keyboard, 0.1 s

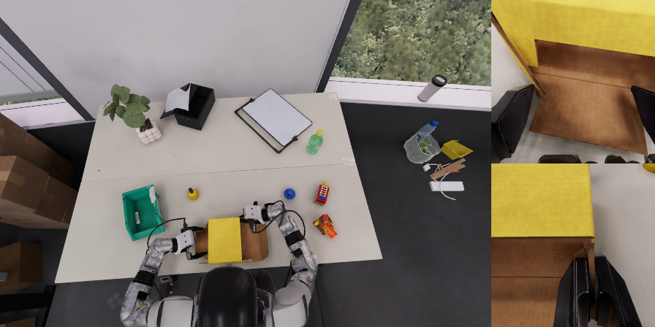R -24 962 218, -86 51 -5, -6 0 100, 2. L -158 978 141, 80 57 19, 25 -2 -97, 84. Camera 1002, 0 90 43, 100 0 0

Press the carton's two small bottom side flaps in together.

R> x2 L> a14 r3
